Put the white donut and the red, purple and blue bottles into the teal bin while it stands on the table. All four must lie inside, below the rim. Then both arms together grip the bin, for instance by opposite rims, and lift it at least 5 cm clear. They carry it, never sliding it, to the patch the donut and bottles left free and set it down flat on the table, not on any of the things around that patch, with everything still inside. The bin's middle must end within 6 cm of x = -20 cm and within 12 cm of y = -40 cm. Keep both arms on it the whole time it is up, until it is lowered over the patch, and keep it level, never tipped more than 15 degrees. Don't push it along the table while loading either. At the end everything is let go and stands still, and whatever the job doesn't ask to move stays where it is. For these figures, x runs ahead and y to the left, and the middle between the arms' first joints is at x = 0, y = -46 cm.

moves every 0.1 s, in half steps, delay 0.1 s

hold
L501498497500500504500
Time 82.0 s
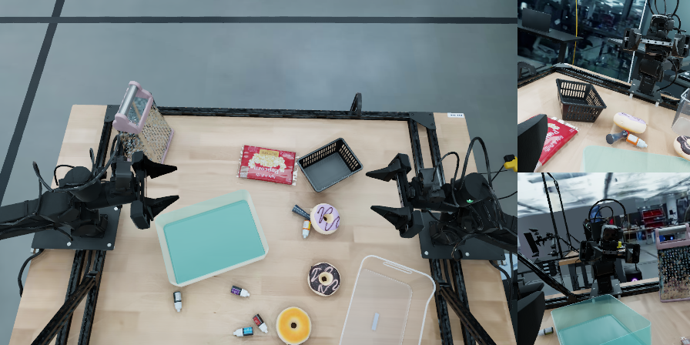C566 R561697330402483505502515599080 L456706338598497519518477404080

L504496496497502508500
L506494490497504513500
L509494491497504517500
L511494486497506521500
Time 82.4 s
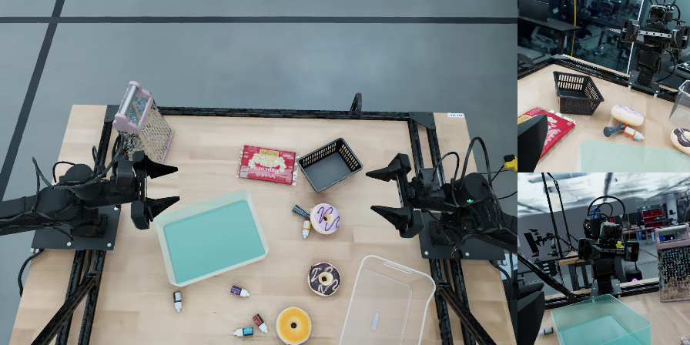C566 R561697330402483505502515599080 L457705337598504517517477404080

L513494487497506524500
L518492482497508526500
L521492480499510530500
L524494477499510534500
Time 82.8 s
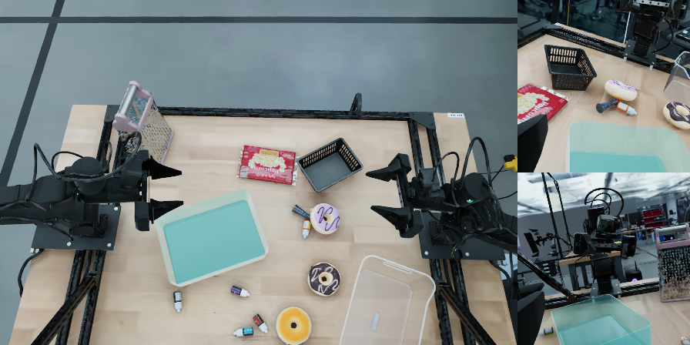C566 R561697330402483505502515599080 L460704333597521511516478404080

L528494475500510536500
L533496472503512537500
L538502469504512538500
L541506466505514540500
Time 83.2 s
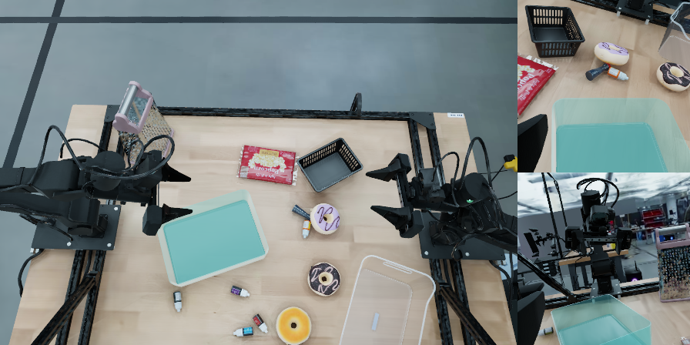C566 R561697330402483505502515599080 L466704328589545504513483402080

L541510461506514539500
L542514459509514540500
L544520453510516542500
L543524452512516541500
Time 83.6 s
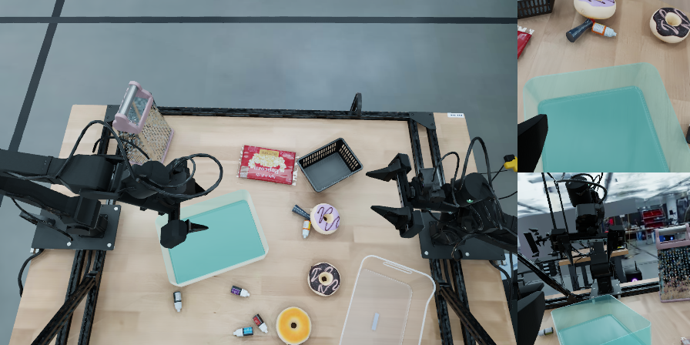C566 R561697330402482505502515599080 L475707319572569499507491401080

L541532448514516540500
L538538447515516539500
L534542447517516538500
L530544444516518537500
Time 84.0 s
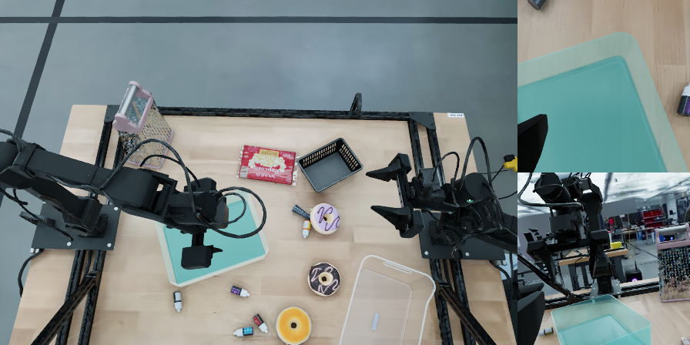C566 R561697330402482505502515599080 L483714309550587499497501400080

L526548444517516534500
L520550447516516532500
L515550450517516529500
L510550453517516529500
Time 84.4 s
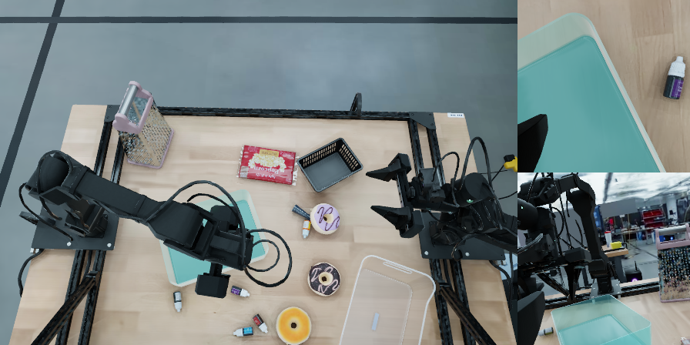C566 R561697330402482505502515599080 L487724298528596505483510402080

L505548457517514525500
L503544462515512521500
L502540468513510521500
L500534473511510517500
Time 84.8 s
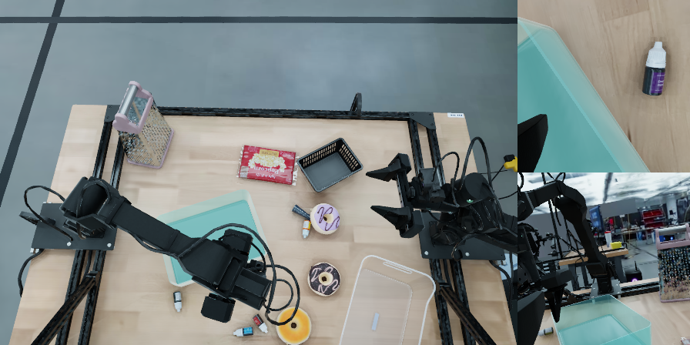C566 R561697330402482505502515599080 L488734289512598514472517406080

L498528479508508512500
L499520485506506508500
L498512492504504504500
L499504498
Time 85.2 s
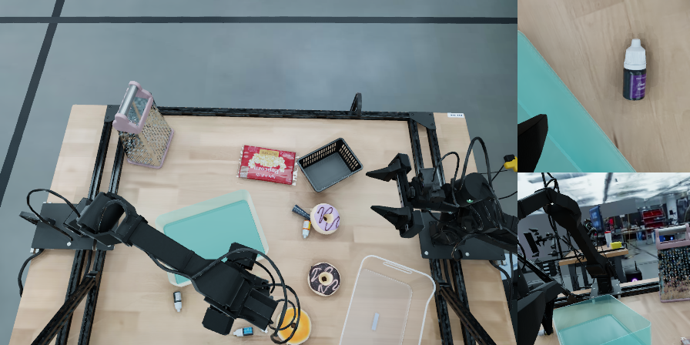C566 R561697330402482505502515599080 L487739285505598519465519408080

hold
hold
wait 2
L503520501501498502479
L506540499500496500479
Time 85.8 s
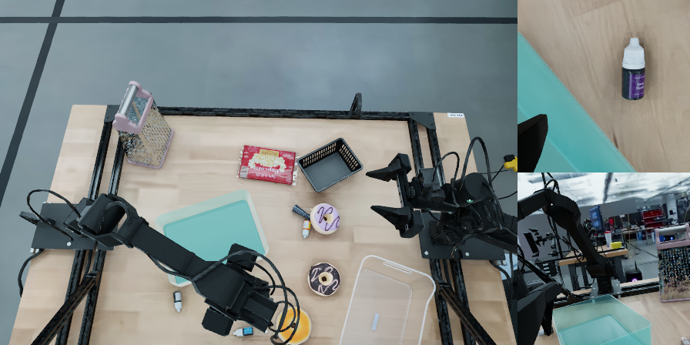C566 R561697330402482505502515599080 L487740285505598519465520409076

L507554501500494500467
L507554501500496500477
L504548500501498502487
L502542499
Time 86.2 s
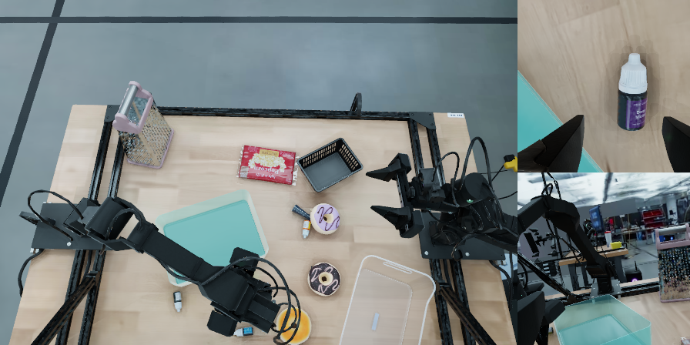C566 R561697330402482505502515599080 L489750285504598520467520408040

L500532500500500500487
L500526500500500500487
L500512500500500500466
L498504501500500500473
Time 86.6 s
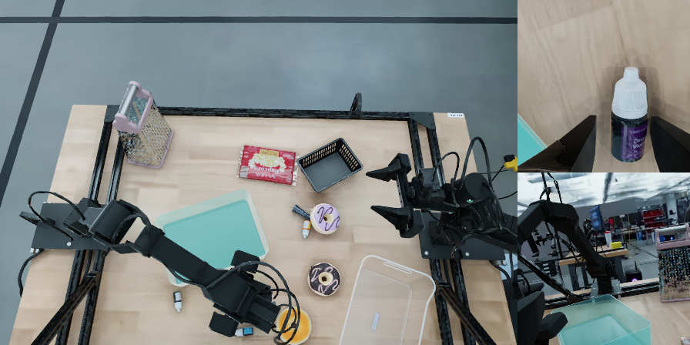C566 R561697330402482505502515599080 L489755285504598520467520408023

L498502501500500500483
L500500500500500500483
L500500500500500500483
L500470500
L500436500
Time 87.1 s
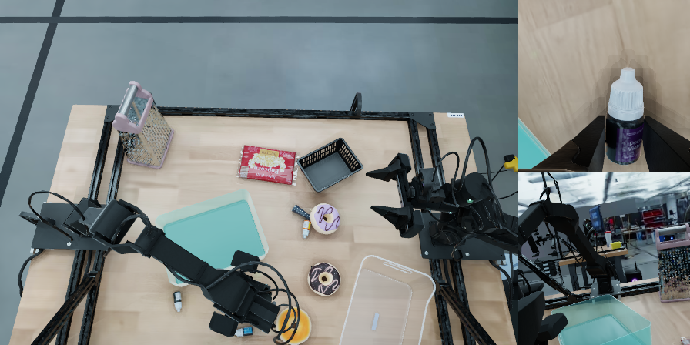C566 R561697330402482505502515599080 L489755285504598520467520408019

L502450499
L500482500
hold
hold
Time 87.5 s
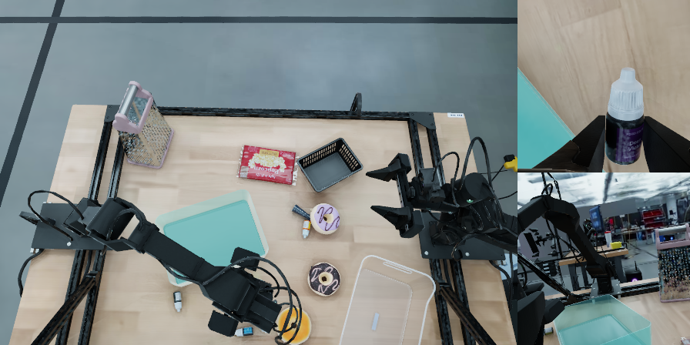C566 R561697330402482505502515599080 L489748285504598520467520408019

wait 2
L500472504
L497444508
L494422537496498500490
L489418562492498502490
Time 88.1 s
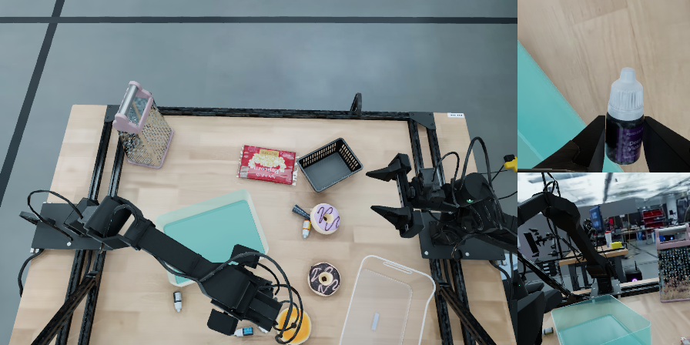C566 R561697330402482505502515599080 L489741287504598519467520408019

L487454576490498503490
L485488573490498503490
L489506550495500503490
L492518547492498502490
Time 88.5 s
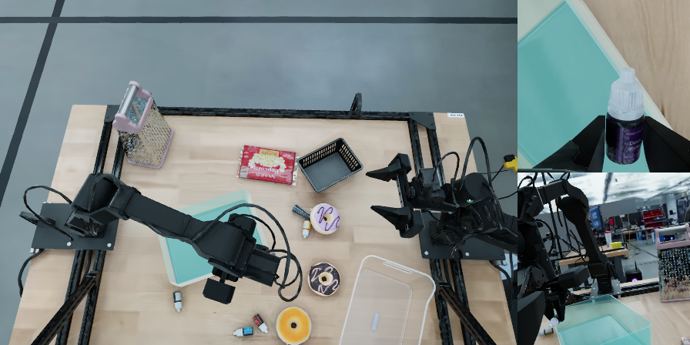C566 R561697330402482505502515599080 L486733301502599514469514406019

L489532550488498504490
L490546556487496505490
L489546550486498503490
L489550546486498503490
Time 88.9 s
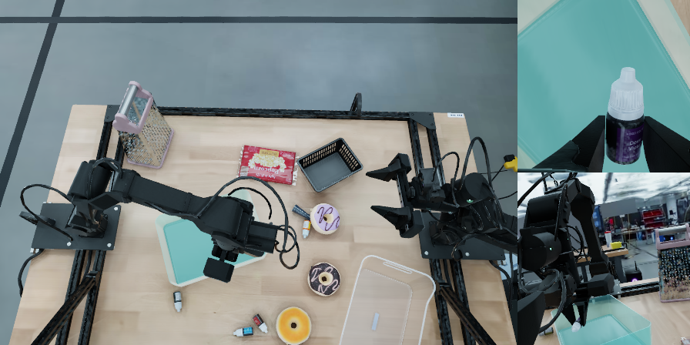C566 R561697330402482505502515599080 L484739311499600506471506405019

L490550543488498504490
L496550527495500503490
L497550513
L497540504
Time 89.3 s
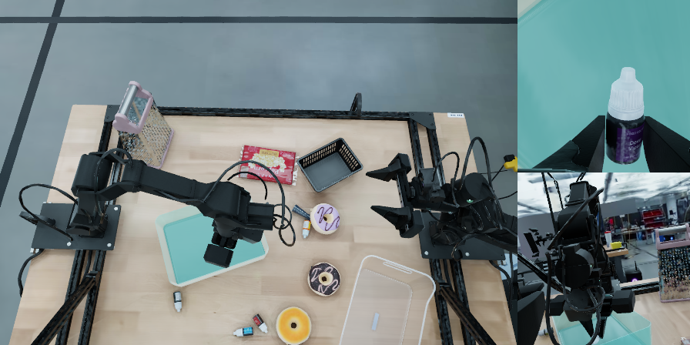C566 R561697330402482505502515599080 L483749318498600500472499404019

L498526501
L503510501499498498515
L502504499500498500515
L500502500500500500513
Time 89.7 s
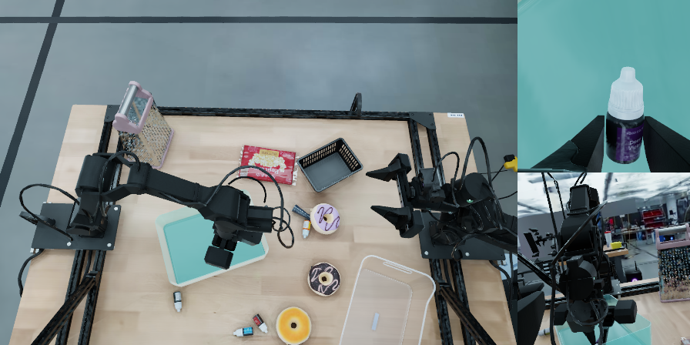C566 R561697330402482505502515599080 L482754318498600500472499404025

hold
hold
hold
hold
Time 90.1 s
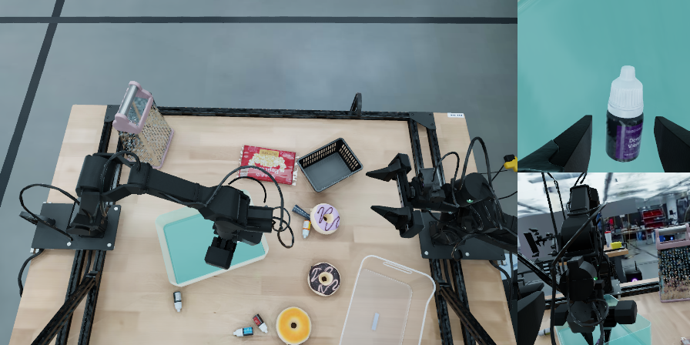C566 R561697330402482505502515599080 L482754318498600500472499404032

L500472500
L500446500
L505426479496492497500
L509420460494484492500
L516430438491476487500
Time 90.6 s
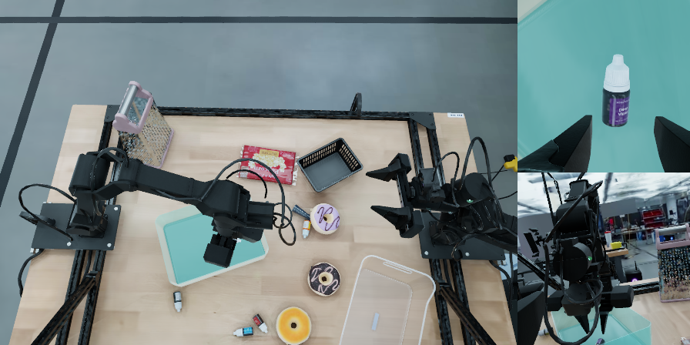C566 R561697330402482505502515599080 L483743316499600499475498403032

L518444428488470486500
L516462438489474488500
L512470453493480490500
L507486479497490495500
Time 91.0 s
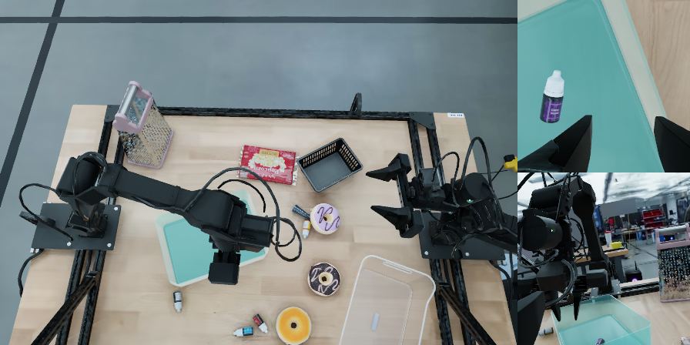C566 R561697330402482505502515599080 L486733303509599493492494400032

L503494492
hold
hold
hold
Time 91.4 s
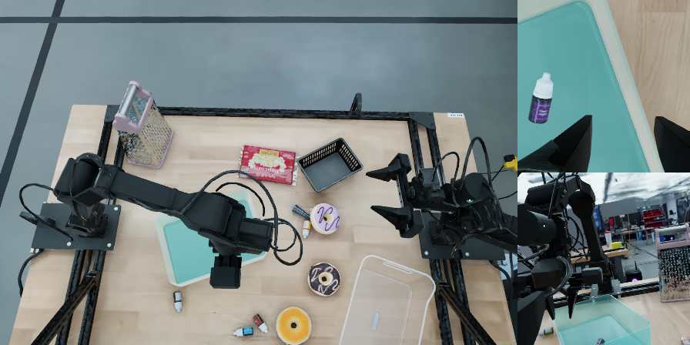C566 R561697330402482505502515599080 L487731301510599492496493400032

hold
L506504490
L519512461498496496500
L533522427497490495500
L540534397496486493500
L537542374495486494500
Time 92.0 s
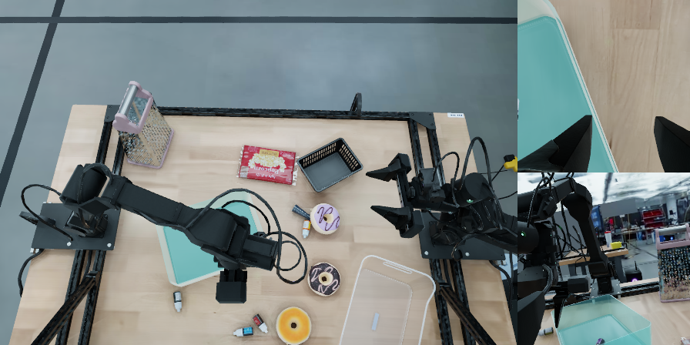C566 R561697330402482505502515599080 L491735291513599492499492400032

L528546365494486492500
L518544372492486493500
L509536393493488495500
L504524433496492497500
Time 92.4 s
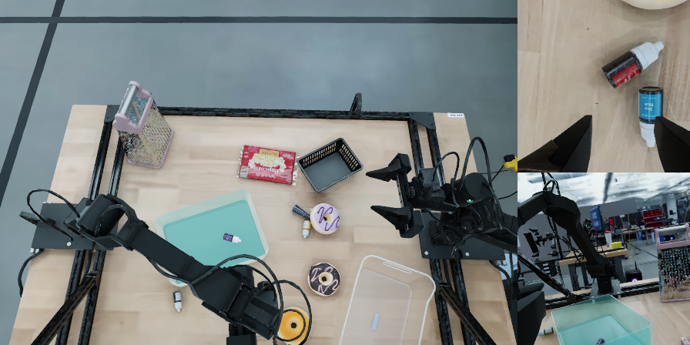C566 R561697330402482505502515599080 L495744266519598490508489401032

L503510474
hold
hold
hold
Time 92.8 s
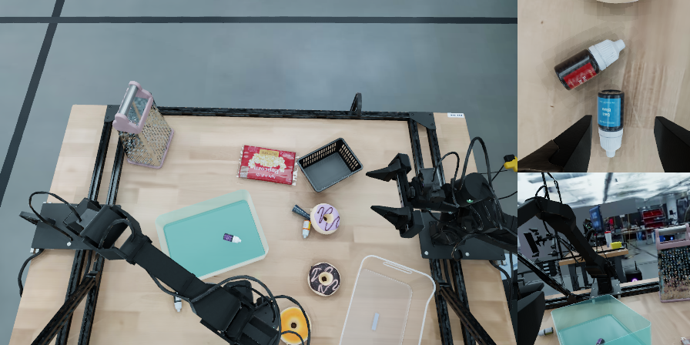C566 R561697330402482505502515599080 L496747260520598490510488401032

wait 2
L496518500500498500500
L493534499499496498500
L493542499
L497538499
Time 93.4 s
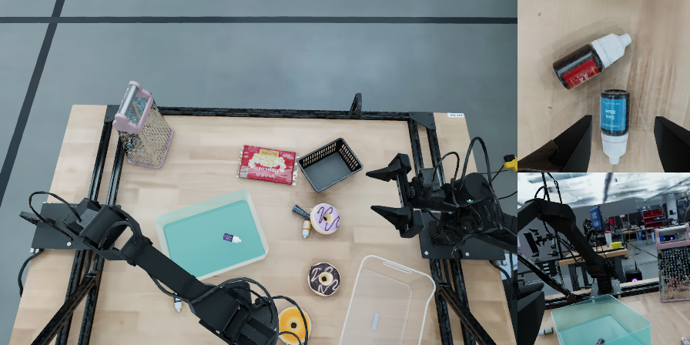C566 R561697330402482505502515599080 L495751260520597490511488401032

L499530498500500500494
L498526501501500502494
L498512501500500500470
L498504501500500500473
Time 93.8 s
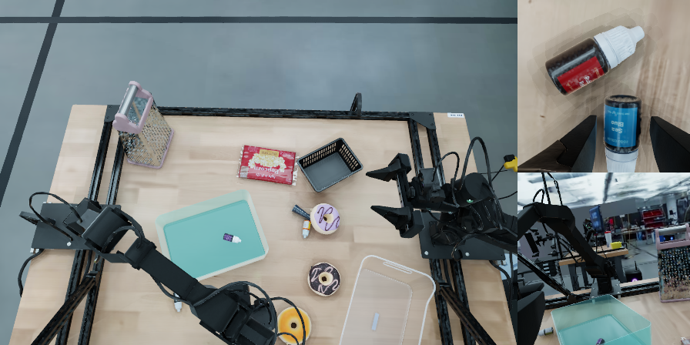C566 R561697330402482505502515599080 L495756260521597490512488402023

L498502501500500500483
L499502498498500501483
L499500498500500500483
L500468500
L500436500
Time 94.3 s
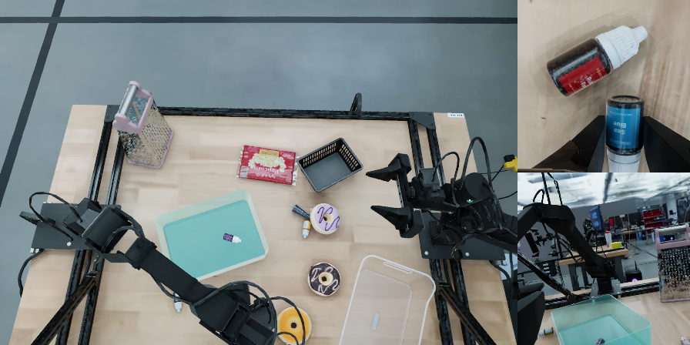C566 R561697330402482505502515599080 L495756260521597490512487402019

L502450499
L498484501
hold
hold
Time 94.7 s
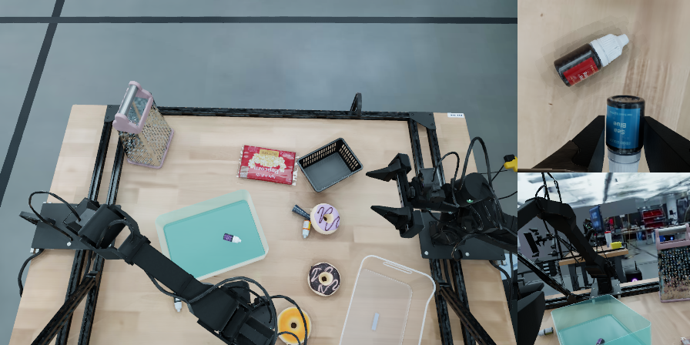C566 R561697330402482505502515599080 L495748260521597490512487402019

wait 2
L498486523499498503490
L497470547500496504490
L496452576503494505490
L494444590504494507490
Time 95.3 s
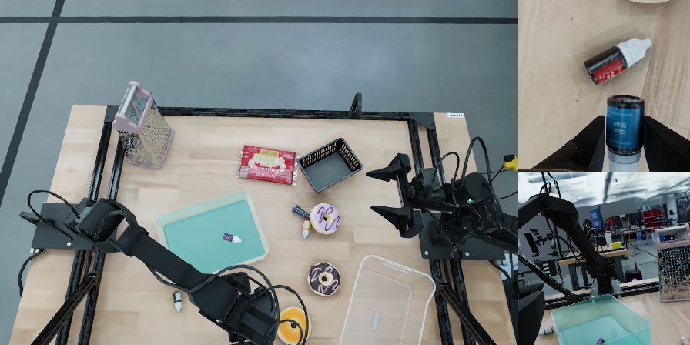C566 R561697330402482505502515599080 L495744267519598491514488402019

L493448584502496508490
L496460572501496506490
L496464563502498504490
L498478541
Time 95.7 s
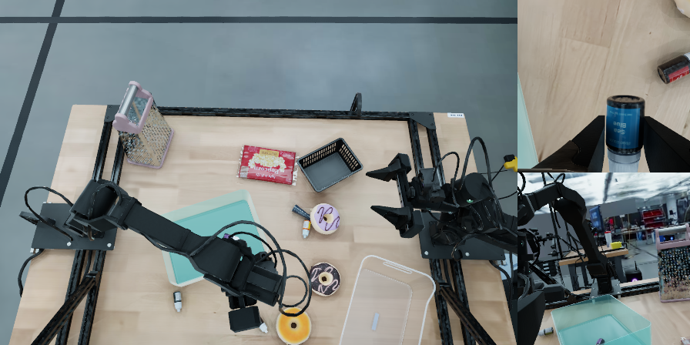C566 R561697330402482505502515599080 L494735283515599493518490402019

L497486544502498504490
L496490558501496506490
L496492558501494506490
L495504556501494506490
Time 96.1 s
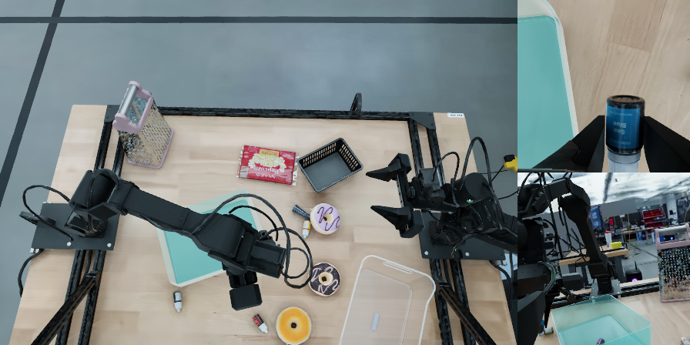C566 R561697330402482505502515599080 L494732293512599494521492403019

L494512559504494507490
L494522568505492509490
L494528564505494509490
L495534561503494510490
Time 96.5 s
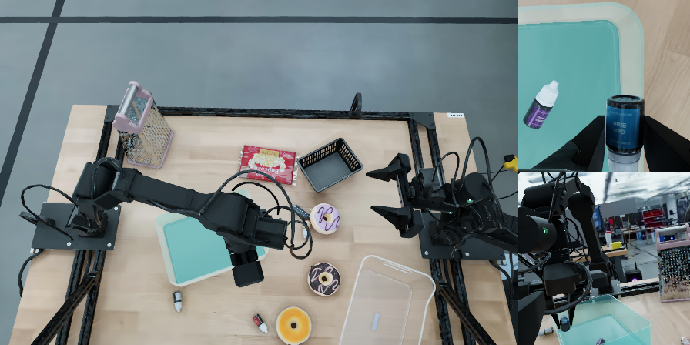C566 R561697330402482505502515599080 L493734305507600496526494404019

L496534563502494508490
L496536563503494510490
L495536561503492510490
L495538556504494507490
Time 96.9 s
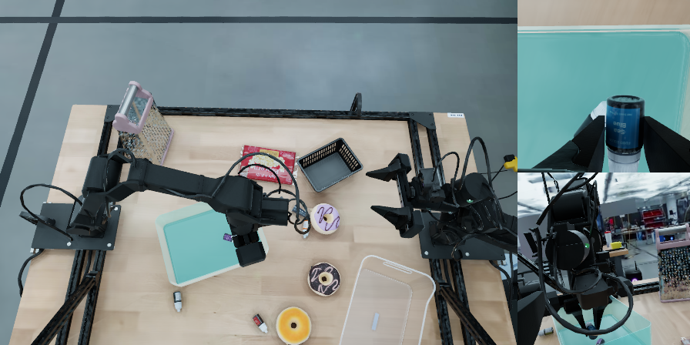C566 R561697330402482505502515599080 L492741318501600498530497405019

L494540555504494507490
L497544535
L499546516
L500538504
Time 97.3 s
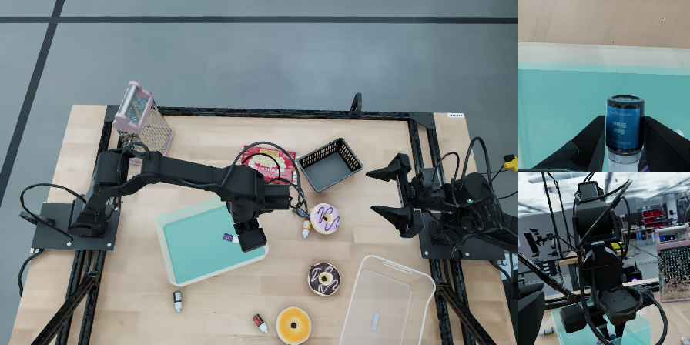C566 R561697330402482505502515599080 L491749327497600499534500406019

L498526501
L500510500499500498515
L500504500500500500515
L500500500500500500512
